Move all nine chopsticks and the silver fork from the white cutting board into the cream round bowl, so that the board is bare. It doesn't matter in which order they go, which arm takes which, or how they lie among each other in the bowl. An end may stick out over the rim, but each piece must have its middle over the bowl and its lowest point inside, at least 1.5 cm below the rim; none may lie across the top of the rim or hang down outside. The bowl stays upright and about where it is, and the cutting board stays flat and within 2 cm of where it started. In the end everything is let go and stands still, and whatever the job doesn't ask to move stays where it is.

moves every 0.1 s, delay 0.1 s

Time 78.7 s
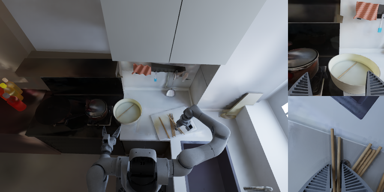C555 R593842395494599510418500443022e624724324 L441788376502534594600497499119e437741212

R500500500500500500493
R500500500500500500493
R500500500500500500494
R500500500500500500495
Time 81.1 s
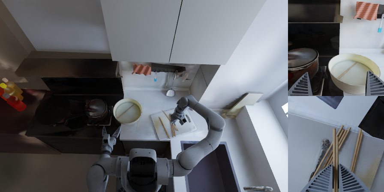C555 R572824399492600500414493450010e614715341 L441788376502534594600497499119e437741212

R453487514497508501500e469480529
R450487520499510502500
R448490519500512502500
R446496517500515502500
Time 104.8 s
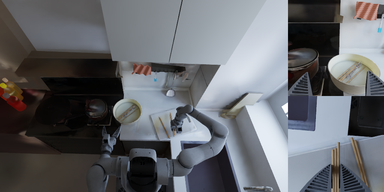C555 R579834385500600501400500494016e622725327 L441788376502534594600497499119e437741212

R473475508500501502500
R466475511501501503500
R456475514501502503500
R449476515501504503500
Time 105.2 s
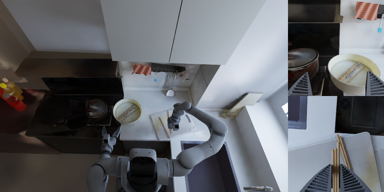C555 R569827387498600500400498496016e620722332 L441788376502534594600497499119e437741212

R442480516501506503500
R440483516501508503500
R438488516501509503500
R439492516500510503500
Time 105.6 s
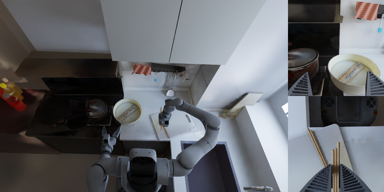C555 R547820394494600502400493505016e612720342 L441788376502534594600497499119e437741212

R438497515500511503500
R438500513500512503500e465495526
R437500511500513503500e462494524
R437496516501513503500
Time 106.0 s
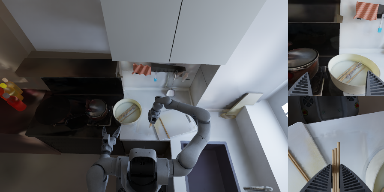C555 R523820400490599503403490522016e600720352 L441788376502534594600497499119e437741212

R436496516501513503500
R436500512500513502500
R436501510500514502500
R437501509500514502500e445502511
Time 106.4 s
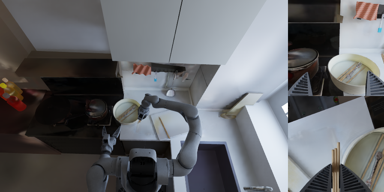C555 R499818408488599508410486540016e582721360 L441788376502534594600497499119e437741212

R438501509500515501500e440501507
R437498513501515501500
R439500511501513502500
R444508505499512501500
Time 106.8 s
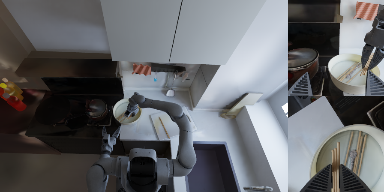C555 R475818415488599512420483558016e559723363 L441788376502534594600497499119e437741212

R456517502499510501500
R464523499499507501500
R479527498499504501500
R490529496
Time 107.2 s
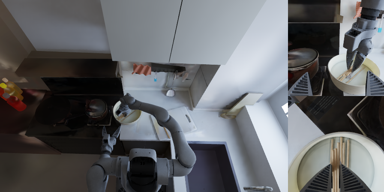C555 R460824418488598513429483568016e539730358 L441788376502534594600497499119e437741212

R497526497
R498522497
R498517498
R498515498
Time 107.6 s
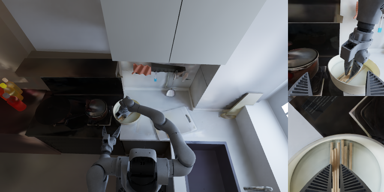C555 R459834418488598513430483569016e535736355 L441788376502534594600497499119e437741212

R498509498
R499503498
R499501499
hold
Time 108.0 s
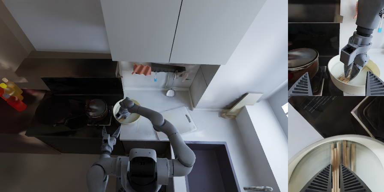C555 R459837418488598513430483569016e533738353 L441788376502534594600497499119e437741212

hold
R499500499500500500514
R500500499500500500513
R500500500500500500508
hold
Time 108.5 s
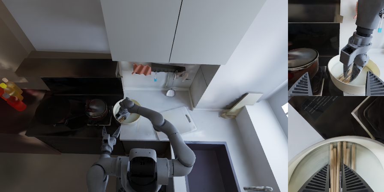C555 R458837417488598513429483569027e533738353 L441788376502534594600497499119e437741212

hold
hold
R502493499
R504487498
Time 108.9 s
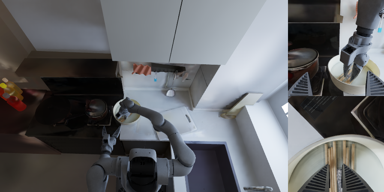C555 R458837417488599512429483568027e535737354 L441788376502534594600497499119e437741212

R508478500
R510473499
R517469498500498500500
R522467496500495500500
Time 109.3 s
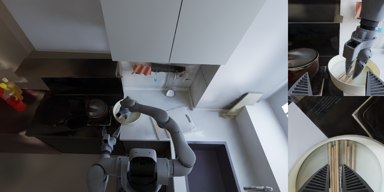C555 R461829416488598513428483568027e542733358 L441788376502534594600497499119e437741212

R536471493499489499500
R546475490499484499500
R553485488499480499500e559468509
R555492489500478499500e555471503
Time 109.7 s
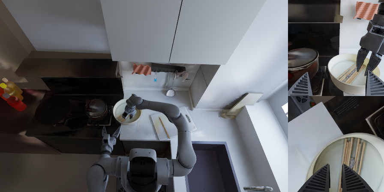C555 R476821410487599509417485553027e560724363 L441788376502534594600497499119e437741212

R553491488500478499500
R554493488500478499500
R557495486500478498500
R560496485500478498500
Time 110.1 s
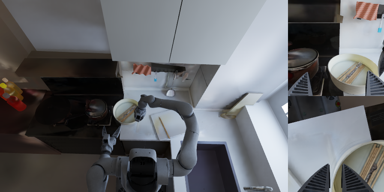C555 R497820403487599504404487524027e580716361 L441788376502534594600497499119e437741212

R561495484500478498500
R563495483500479497500
R563497483501481497500
R563499483501482497500
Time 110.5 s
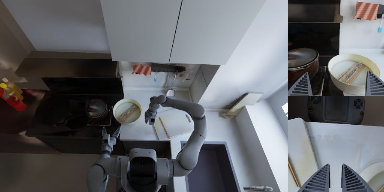C555 R522820396491600501401491493027e596712355 L441788376502534594600497499119e437741212

R562505482500484497500
R560511483500487496500
R554517484501491497500e530516474
R548520485501493498500e528520473
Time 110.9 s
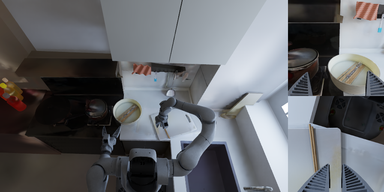C555 R549824389497600501405497470027e610713345 L441788376502534594600497499119e437741212

R539523483499496498500
R529520486499498498500
R522516490
R518514490500499499500
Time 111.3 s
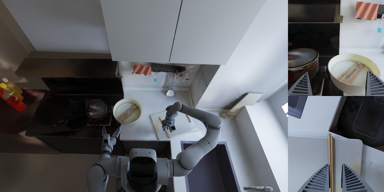C555 R561831384499600501406500466027e616718338 L441788376502534594600497499119e437741212

R510508494
R503503496
hold
hold
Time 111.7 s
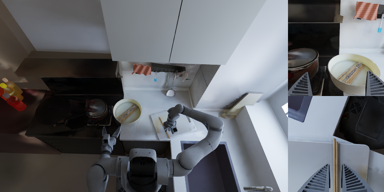C555 R564834383500600502406501466027e618719336 L441788376502534594600497499119e437741212

R501507498
R502514497
R501516498
R501514499
R500511500
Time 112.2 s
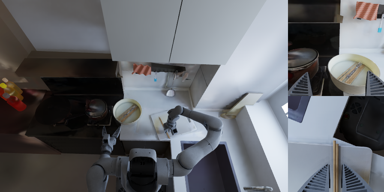C555 R565839382500600501406501465027e618721336 L441788376502534594600497499119e437741212

R500510501
R500508501
R500506501
R500503501
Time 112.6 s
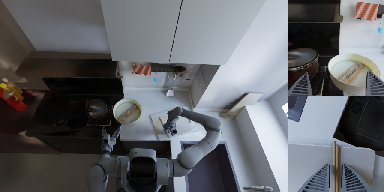C555 R565842381500600501406500465027e617723336 L441788376502534594600497499119e437741212

R500502501
hold
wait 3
R500501501500500500495
R500503501500500500495
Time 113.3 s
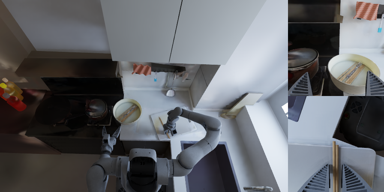C555 R564843381500600501406500465026e617723336 L441788376502534594600497499119e437741212

R500503500500500500493
R500501500500500500493
R500500500500500500493
R500500500500500500493
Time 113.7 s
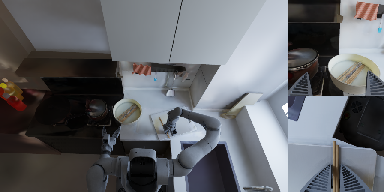C555 R565843382500600501406501465015e617724336 L441788376502534594600497499119e437741212

R500500500500500500494
R500500500500500500495
R500500500500500500495
R500500500500500500495
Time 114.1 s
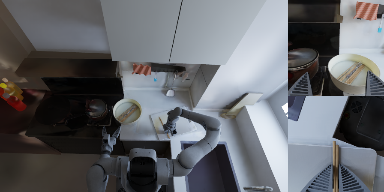C555 R565843382500600501406501465010e617724336 L441788376502534594600497499119e437741212

R500500500500500500495
R500500500500500500507
R500496500
R500492500
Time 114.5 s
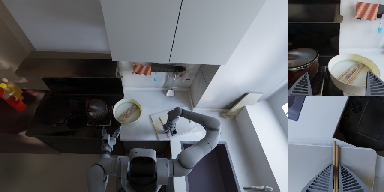C555 R565843382500600501406501465010e617723336 L441788376502534594600497499119e437741212

R500486501
R500483500
R498479501
R497477501
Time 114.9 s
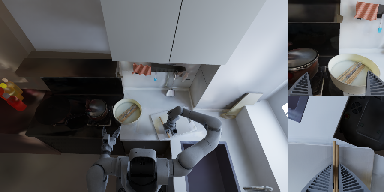C555 R565839382500600501406501465010e617721336 L441788376502534594600497499119e437741212

R490474504500500501500
R484473506500501502500
R472472511500502502500
R464471514499503502500
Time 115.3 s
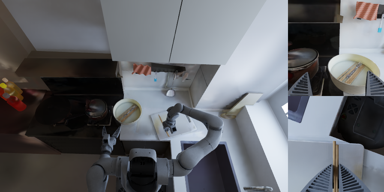C555 R560831382499600500406499467010e616718338 L441788376502534594600497499119e437741212

R453473519500506503500e478494523
R446475521501509504500e475497524
R442485517499513504500
R440491518499515503500
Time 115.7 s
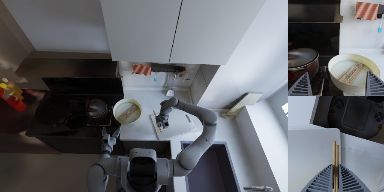C555 R541821390494600500403494477010e608715346 L441788376502534594600497499119e437741212

R438495519500517503500
R437498518500519504500
R438500517499520504500
R438500516499521503500
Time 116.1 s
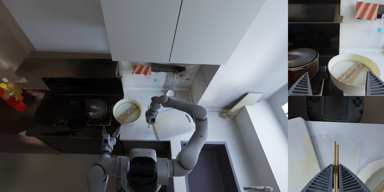C555 R517819399489599502401489503010e595716356 L441788376502534594600497499119e437741212

R438501516500522502500
R438501515500522502500
R440500513499522502500
R441500513499522502500e445504507
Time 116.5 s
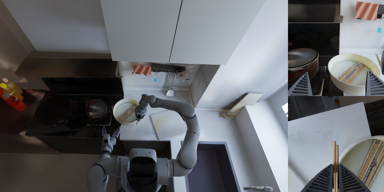C555 R493818407487599507407485534010e577720362 L441788376502534594600497499119e437741212

R441501512500522501500e440504503
R441499515501522501500
R448510510500518501500
R457523505499515501500
